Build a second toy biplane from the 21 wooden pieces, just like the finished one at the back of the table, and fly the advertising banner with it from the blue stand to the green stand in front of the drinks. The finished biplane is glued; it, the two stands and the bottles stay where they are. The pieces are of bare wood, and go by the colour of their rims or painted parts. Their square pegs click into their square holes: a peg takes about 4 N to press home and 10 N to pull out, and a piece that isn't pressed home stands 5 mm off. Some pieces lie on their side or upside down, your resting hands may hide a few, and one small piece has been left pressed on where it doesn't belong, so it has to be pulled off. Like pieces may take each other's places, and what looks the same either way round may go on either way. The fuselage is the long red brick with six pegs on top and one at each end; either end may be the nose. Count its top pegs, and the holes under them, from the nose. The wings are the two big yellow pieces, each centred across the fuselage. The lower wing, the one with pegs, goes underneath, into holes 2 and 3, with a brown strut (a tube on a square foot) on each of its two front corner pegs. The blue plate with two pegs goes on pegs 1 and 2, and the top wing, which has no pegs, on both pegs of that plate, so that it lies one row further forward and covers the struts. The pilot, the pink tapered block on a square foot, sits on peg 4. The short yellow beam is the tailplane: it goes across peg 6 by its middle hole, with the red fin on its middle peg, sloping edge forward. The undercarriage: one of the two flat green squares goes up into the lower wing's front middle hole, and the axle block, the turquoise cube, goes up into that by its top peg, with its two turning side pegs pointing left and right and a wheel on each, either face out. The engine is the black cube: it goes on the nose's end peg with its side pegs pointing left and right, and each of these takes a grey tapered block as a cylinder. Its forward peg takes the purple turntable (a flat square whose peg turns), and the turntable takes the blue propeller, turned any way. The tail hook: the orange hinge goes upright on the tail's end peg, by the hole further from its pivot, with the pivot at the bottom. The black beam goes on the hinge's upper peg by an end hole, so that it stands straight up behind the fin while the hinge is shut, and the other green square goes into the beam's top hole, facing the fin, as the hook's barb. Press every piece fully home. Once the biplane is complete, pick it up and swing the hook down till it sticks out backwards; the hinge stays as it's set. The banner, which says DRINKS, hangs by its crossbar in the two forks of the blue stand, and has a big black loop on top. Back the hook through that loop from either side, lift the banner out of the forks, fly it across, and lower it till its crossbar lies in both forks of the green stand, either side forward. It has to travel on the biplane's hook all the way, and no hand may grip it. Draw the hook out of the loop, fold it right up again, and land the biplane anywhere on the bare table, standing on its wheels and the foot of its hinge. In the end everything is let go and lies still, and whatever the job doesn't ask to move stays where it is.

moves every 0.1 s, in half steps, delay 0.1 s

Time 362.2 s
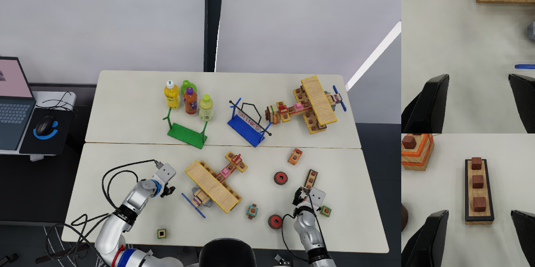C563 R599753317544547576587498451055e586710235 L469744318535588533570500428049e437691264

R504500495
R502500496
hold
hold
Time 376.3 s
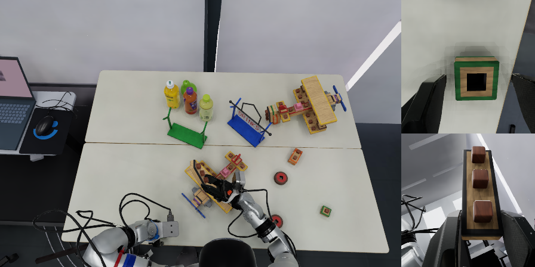C563 R494690306426440530504541591031e561724260 L460760274514599497508496400053e438672258

L498498508503500501463
L496496509504502502477
L497498502501502502486
L497500499498502501486
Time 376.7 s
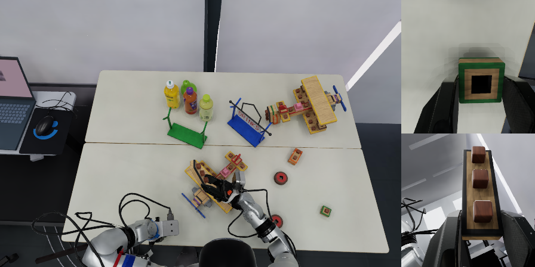C563 R494690306426440530504541591031e561724260 L460760275513599499509498400031e437673257

L499500498498500501486
hold
hold
hold
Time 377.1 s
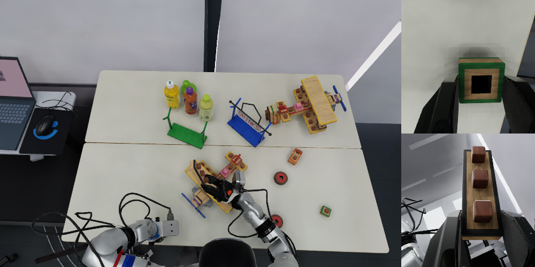C563 R494690306426440530504541591031e561724260 L459760275513599499509498400031e437673257

hold
R501496497500498500490 L502482499
R501494494503496501490 L503464501
R502490492506494501490 L510444496501500490490
R504490491506494501490 L514438489498500482490
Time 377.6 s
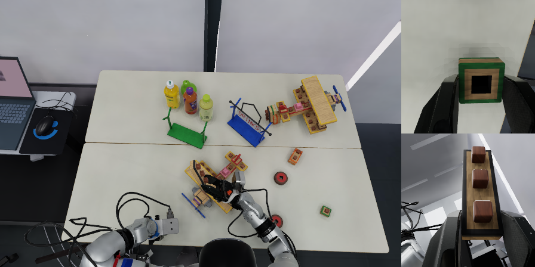C563 R494689306426439528502540592031e561724260 L460755276515599501510499401031e436674252

R505492492506494501490 L519436493499500472490
R505492492506494501490 L522436498501502467490
R505490492507494500490 L525438506506500464490
R506492494506494499490 L525438510506500461490
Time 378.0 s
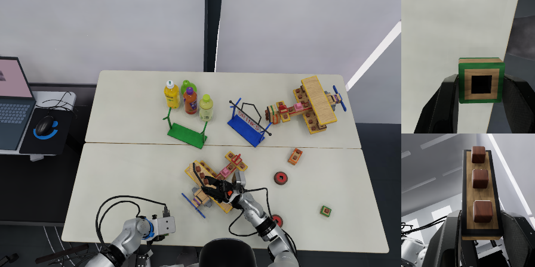C563 R494687304426437523497537593031e561723261 L464745275533594502514497401031e432680237

R507494496504496500490 L528438511506498461490
R505494497506496501490 L531438512506498456490
R505494497506496501490 L531440512506496456490
R505494497506496501490 L529440513505496455490
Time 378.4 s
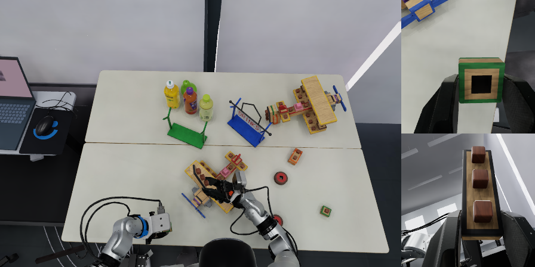C563 R495686302425436518494533594031e562723262 L470735278554584507515498401031e432685231

R507494496504496500490 L529442513505496455490
R507494496504496500490 L529442513505496455490
R507494496504496500490 L529442513505496455490
R506494494504496502490 L531444512503496456490
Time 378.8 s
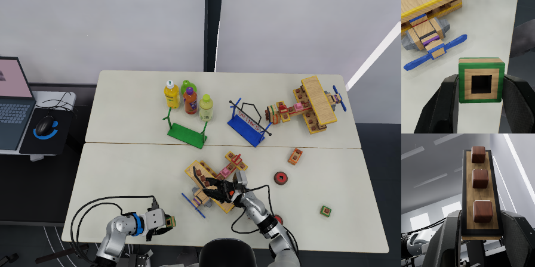C563 R495686301425436514491531595031e562722263 L474727280572569512518498402031e432687230

R505494497506496501490 L529446513503496456490
R505494497506496501490 L529446513503496456490
R505494497 L527448514504494453490
R505496497503496501490 L526448515504494453490
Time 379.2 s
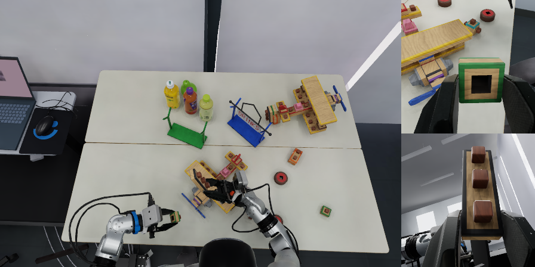C563 R496684299425435509487528595031e562722264 L481717283588545516520496402031e432691230

R507494496506496501490 L526448515504494453490
R507494496506496501490 L525450518503494456490
R506496499504498500490 L525452518503494456490e507538507
R506496499504496500490 L525454518503494456490e508542509
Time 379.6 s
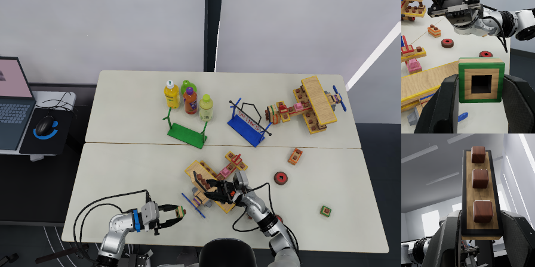C563 R496684298425434505484525595031e562721264 L486709285595523519521494402031e432694231

R505496497 L524458516502494454490
R506496499503496501490 L525460513501496457490
R506496499506496501490 L524460516503494456490
R505496497506496501490 L524460516503496456490
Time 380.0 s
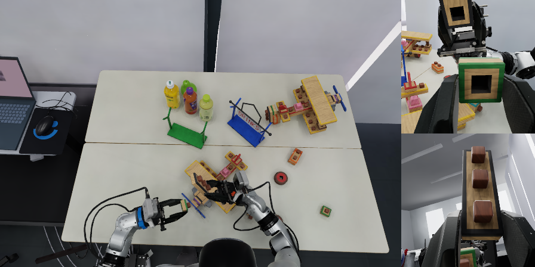C563 R496683296425434501481522596031e562721265 L491700290597493523523491403031e435703233

R506498499 L523464514503496458490
R506496499503498501490 L522470512501496464490
R506496499 L519478507501496471490
R504498500503498501490 L518482506501498478490
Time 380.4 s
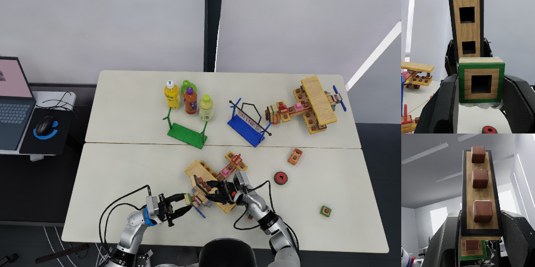C563 R497683295426433498479520596031e562720265 L495694293593472526523488403031e437710235

R506500501 L515486505500500486490
R506498501 L515488505503500489490
R506498501503500501490 L514488503501500490490
R506498501 L514488503501498490490
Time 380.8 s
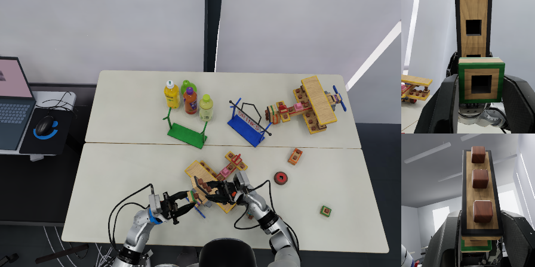C563 R497682294426433495477519595031e562720266 L497691294588461527523486404031e440715238

R504498502 L513490502502498492490
R505498504 L509492499
R505498504 L505496497
R502498503 L505496497
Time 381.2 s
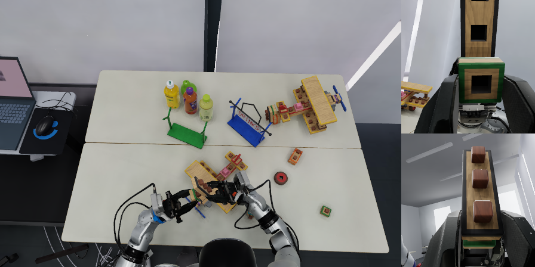C563 R497682294426433495476518595031e562720266 L499690295586457528523485404031e442717239

L502496496
L502496496
L501498497
hold
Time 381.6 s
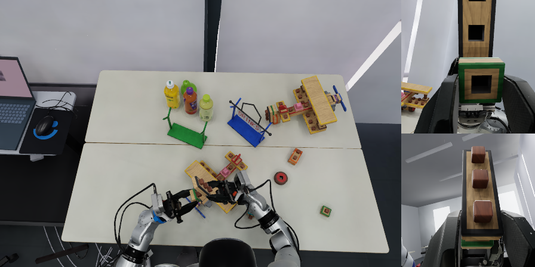C563 R498682294426433495477518596031e562720266 L499689295586456527523485404031e442717239

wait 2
L501500502498498504490
L501500506497498507490
L503498505497498507490
L503498505
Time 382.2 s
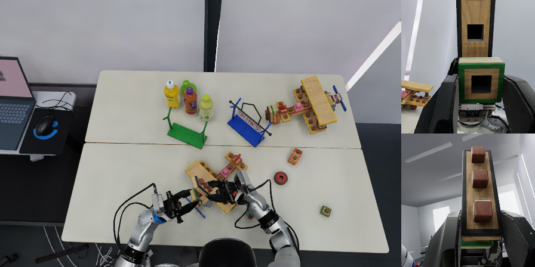C563 R498682295426433495477518596031e562720266 L500689295587459528524486404031e441716239

L503496501
L501496502
L501496502
L501498502
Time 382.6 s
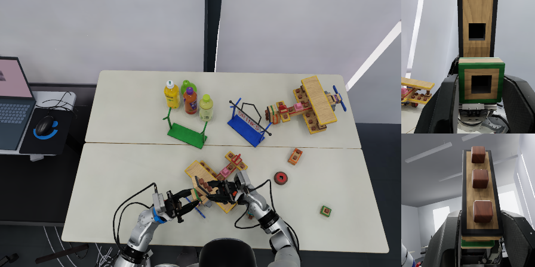C563 R498682295426433495477518596031e562720266 L500689295587460529525485404031e441716239

hold
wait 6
L501500502501500497490
hold
L501500502
